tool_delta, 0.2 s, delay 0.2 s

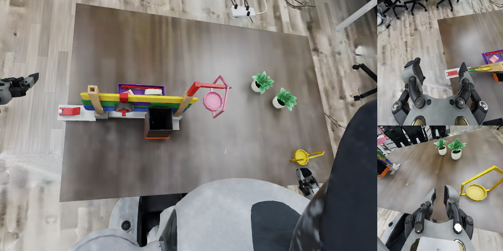R 671 757 45, -26 27 93, 96 20 21, 20. L -299 606 276, 11 56 82, 99 0 -13, 86. Camera 875, 25 94 25, 97 -26 0

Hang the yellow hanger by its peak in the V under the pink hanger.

R473546490501501486499 L500500500500500500499
